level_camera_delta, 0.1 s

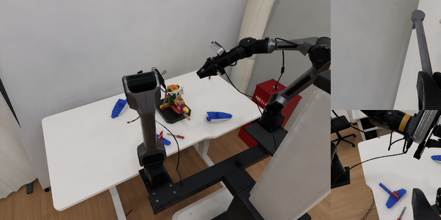R 155 479 748, -86 44 -24, -21 13 97, 19. L -67 572 830, 22 32 92, 52 76 -39, 9. Camera 840, 0 68 73, 100 0 0

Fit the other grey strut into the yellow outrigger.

R500500500500500500499 L563463466516526518491
